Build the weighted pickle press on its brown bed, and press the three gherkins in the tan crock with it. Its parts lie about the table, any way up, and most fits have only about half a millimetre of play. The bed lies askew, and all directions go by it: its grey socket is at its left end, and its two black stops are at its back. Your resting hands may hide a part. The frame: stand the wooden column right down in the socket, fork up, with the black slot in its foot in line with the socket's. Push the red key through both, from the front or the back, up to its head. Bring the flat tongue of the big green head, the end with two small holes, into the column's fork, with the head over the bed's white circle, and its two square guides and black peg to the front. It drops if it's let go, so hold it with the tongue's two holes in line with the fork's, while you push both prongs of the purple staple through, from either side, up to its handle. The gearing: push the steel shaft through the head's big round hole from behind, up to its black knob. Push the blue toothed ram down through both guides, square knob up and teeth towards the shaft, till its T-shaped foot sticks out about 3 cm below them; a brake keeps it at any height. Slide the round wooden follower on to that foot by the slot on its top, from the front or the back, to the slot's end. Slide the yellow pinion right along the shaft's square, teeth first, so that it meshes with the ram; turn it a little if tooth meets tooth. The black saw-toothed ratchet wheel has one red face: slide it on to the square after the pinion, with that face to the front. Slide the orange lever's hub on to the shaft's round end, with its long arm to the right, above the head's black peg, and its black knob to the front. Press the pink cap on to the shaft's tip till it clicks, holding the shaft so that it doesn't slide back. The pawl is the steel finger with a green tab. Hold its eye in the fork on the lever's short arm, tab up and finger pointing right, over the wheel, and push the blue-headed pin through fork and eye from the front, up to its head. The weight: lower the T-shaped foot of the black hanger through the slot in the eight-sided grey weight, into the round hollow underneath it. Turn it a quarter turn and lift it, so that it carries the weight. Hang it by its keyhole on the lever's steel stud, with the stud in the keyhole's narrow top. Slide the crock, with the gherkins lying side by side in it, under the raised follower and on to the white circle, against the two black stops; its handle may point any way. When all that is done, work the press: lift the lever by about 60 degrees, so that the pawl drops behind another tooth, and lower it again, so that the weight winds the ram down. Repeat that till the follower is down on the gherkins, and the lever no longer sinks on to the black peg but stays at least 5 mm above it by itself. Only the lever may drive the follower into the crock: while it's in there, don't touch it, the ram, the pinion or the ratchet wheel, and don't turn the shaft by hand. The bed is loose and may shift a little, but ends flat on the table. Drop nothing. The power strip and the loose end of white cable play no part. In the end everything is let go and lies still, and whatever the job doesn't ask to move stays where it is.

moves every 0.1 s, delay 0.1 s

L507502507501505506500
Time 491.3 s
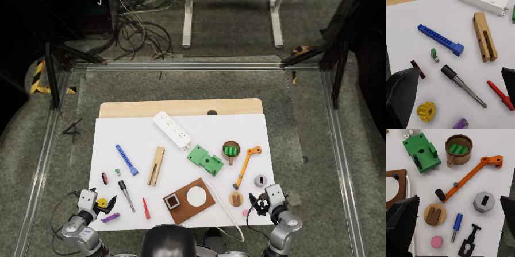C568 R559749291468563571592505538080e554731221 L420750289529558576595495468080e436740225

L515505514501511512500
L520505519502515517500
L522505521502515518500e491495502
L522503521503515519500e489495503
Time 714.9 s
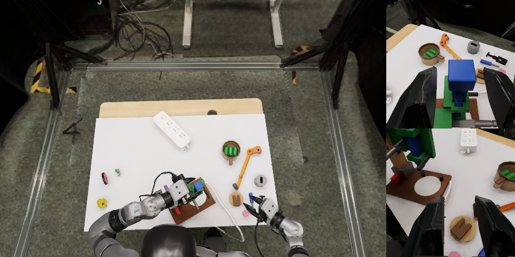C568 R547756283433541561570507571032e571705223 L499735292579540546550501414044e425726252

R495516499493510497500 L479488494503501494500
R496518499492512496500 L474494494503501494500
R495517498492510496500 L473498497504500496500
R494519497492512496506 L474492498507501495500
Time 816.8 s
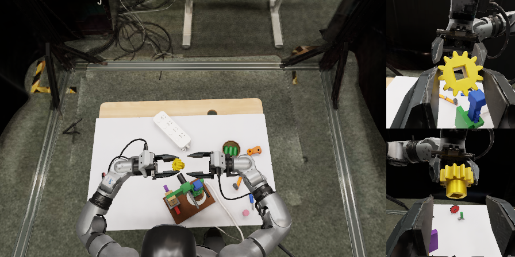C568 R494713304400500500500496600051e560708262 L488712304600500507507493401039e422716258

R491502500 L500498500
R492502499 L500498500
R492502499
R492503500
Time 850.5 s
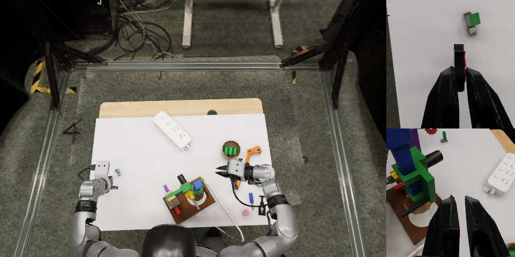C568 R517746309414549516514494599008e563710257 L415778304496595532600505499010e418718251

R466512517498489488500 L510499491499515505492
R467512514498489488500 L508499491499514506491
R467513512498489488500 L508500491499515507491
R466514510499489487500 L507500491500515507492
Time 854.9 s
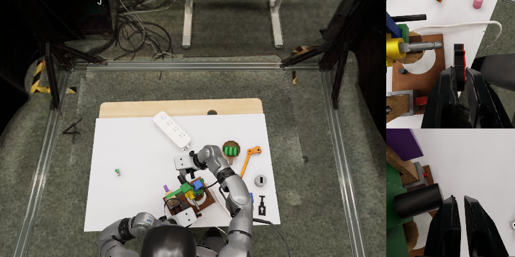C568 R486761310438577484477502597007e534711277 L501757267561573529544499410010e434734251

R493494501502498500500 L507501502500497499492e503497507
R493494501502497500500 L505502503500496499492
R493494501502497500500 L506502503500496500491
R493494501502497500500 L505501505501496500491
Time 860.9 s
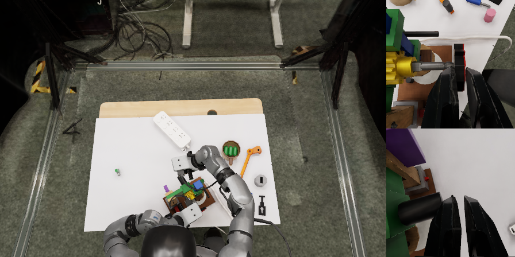C568 R484759309438577484475500597007e535711277 L504756272560572537550502414010e437734254

L495499510
L495499510
L495499511
L495499512
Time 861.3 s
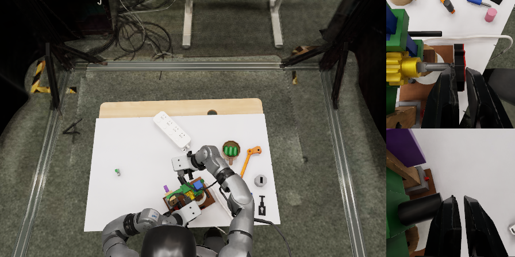C568 R484759309438577484474500597007e535711277 L503756274560572536550502413010e436733255

L495499510
L495499510
L495499510
L495499511
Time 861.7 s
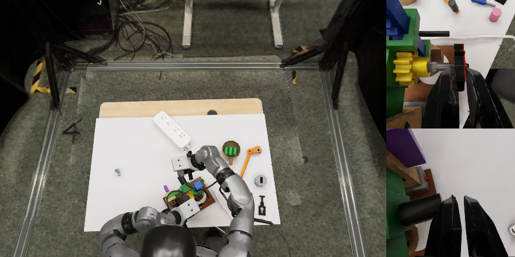C568 R484759309438577484474500597007e535711277 L502756276560572536550502413010e434732255

L494499511
L494499511
L494499511
L494499512
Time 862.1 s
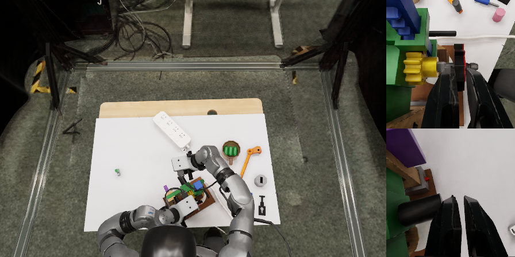C568 R484759309438577484474500597007e535711277 L500756278560572535550501413010e433731256

L494499512
L494499512
L494499512502499500491
L494499511
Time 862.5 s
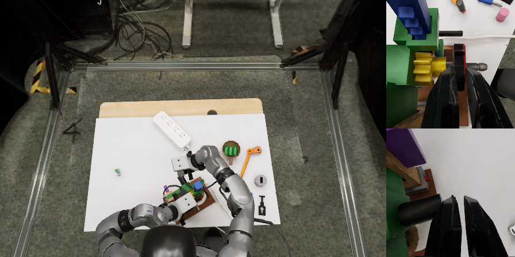C568 R484759309438577484474500597007e535711277 L499756280561571535549501413010e432730256

L495499510
L495499509502498501491
L496499506
L496499506
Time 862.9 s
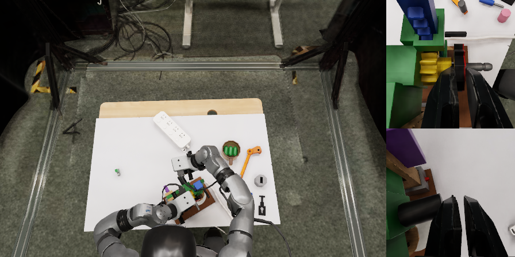C568 R484759309438577484474500597007e535711277 L499756281561571535549501413010e431729256

L497499506
L497499505
L497499505
L497499505
L497499505
L497499504
L497499504
L497499504
L497499504
L497499504
L498499504
L498499504
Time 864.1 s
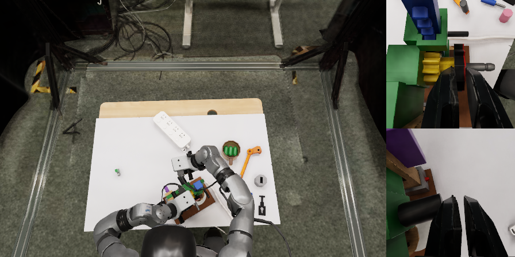C568 R484759309438577484474500597007e535711277 L499756282561571536550501413010e431729256

L498499504
L498499504
L498499504
L498500503
L498500503
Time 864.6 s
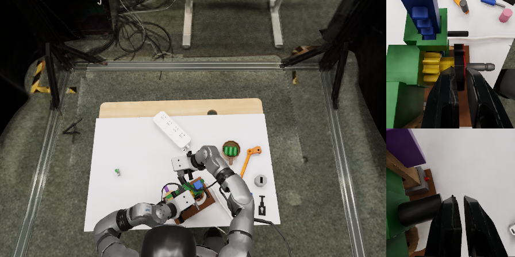C568 R484759309438577484474500597006e535711277 L498756282561571535549501413010e431729256

L499500503
L499500503
L499500503
L499500503
L499500503502499501514
L499500503502499501507
R497499506 L495490500
R494499513 L493479495
R500497521502507500500 L483471494498499497500
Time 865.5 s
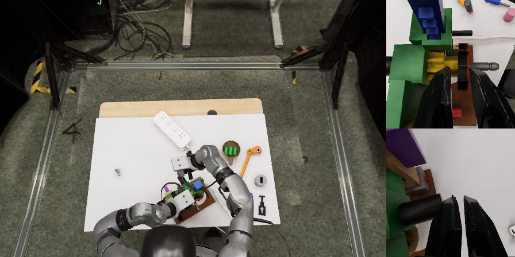C568 R483759309438577482473502596006e533710277 L496754283558571539552505414018e429727256

R509495528504513501500 L476470492496499493500
R512494525504513500500 L482479490495500493500
R512494520504515501500 L486482491495501490500
R516492519504519502500 L484486493495500488500
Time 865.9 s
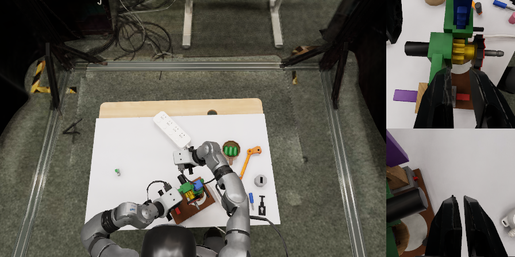C568 R486759316437577491486500599006e533710277 L488746283561569539555500416017e421722251

R520491517504522503500 L475489498497499489500
R517492514504522504500 L476486504501498488500
R519492513504522504500 L476487507503499488500
R519492512504523504500 L474489509504499488500
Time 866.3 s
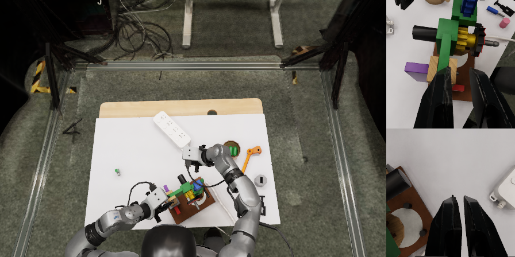C568 R495758320436576510512497599006e542711274 L478745282566564539558488420017e414718238

R519492512503523503500 L471491511508500488500
R520492511503523503500 L466493512510501488500
R521492510502523502500 L463495509514502488500
R522493509502524502500 L462496506515503489500
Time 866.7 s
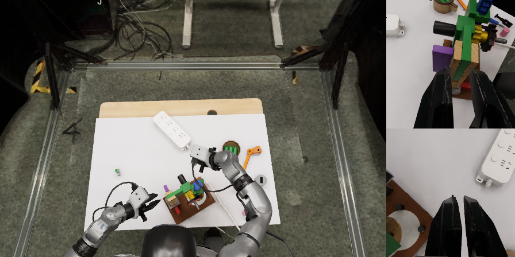C568 R502758322439575527538497592006e549712270 L466744284574551545558486420017e413717223

R521493508502524501507e511509486 L461499498516505490500
R522494507502523501507e509510486 L460501493516506492500
R516492508503516500500 L473501492511505495500
R516492508503515500506 L474503487510505495500
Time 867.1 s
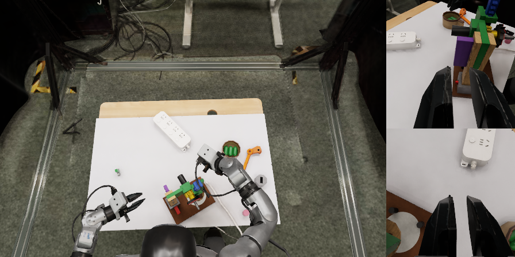C568 R508758323447574541559498581013e553715265 L453744284579534550555495417017e416720215

R518495506502517500505 L472504483510506494500
R517496504501516500500 L474505484508504494500
R518496504501517499506 L486503489504503498500
R521497503500520498505 L497500493
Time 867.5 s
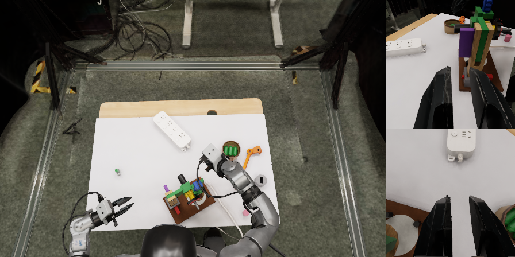C568 R513758323455575549572498569019e554717262 L445746280583526550552500415017e419722213

R524500500499523497507 L501499495
R523500499499523497500 L501500495
R524502499499523496500 L501500495
R525503498499523496500 L501500495
